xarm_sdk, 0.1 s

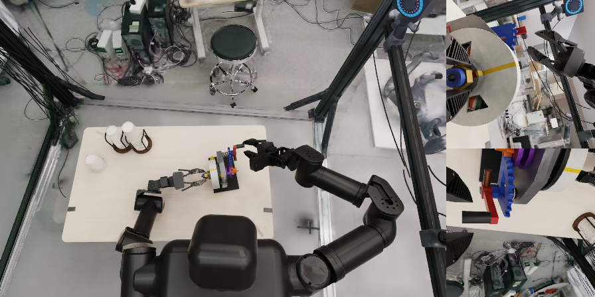R 496 -104 199, 46 60 -66, 75 13 65, 36. L 398 90 87, 17 -98 1, -95 -17 -27, 29. Camera 48 -5 1288, 38 0 -93, 0 -100 -1
right.set_servo_cartesian([496.0, -103.8, 198.6, 135.4, -22.7, 121.0])
right.set_gripper_position(324)
left.set_servo_cartesian([397.9, 89.9, 87.3, -87.0, -74.5, -172.9])
left.set_gripper_position(263)

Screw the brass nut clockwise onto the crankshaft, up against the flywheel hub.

right.set_servo_cartesian([496.0, -103.7, 198.8, 135.3, -22.7, 121.0])
right.set_gripper_position(328)
left.set_servo_cartesian([397.5, 89.8, 87.5, -87.0, -74.5, -173.0])
left.set_gripper_position(0)
